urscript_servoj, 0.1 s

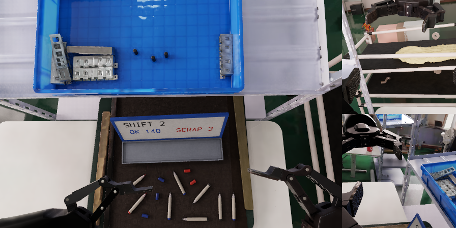R joints 64 -35 -23 72 -36 -80 5, 397 -49 573, 21 98 -7, 97 -20 13, 98. L joints -63 35 17 -74 41 86 -11, 364 51 552, 17 -98 -7, -98 -17 -11, 98. Camera 452 25 871, 22 6 -97, 5 -100 -5
servoj([1.1206, -0.6053, -0.3960, 1.2643, -0.6361, -1.3945, 0.0824]) # right
rq_move(0) # right
servoj([-1.1055, 0.6178, 0.2920, -1.2928, 0.7185, 1.4954, -0.1901]) # left
rq_move(0) # left

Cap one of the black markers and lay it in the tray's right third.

servoj([1.1236, -0.6052, -0.4049, 1.2566, -0.6421, -1.3990, 0.0889]) # right
rq_move(103) # right
servoj([-1.1226, 0.6191, 0.3013, -1.2726, 0.7292, 1.5008, -0.1944]) # left
rq_move(104) # left
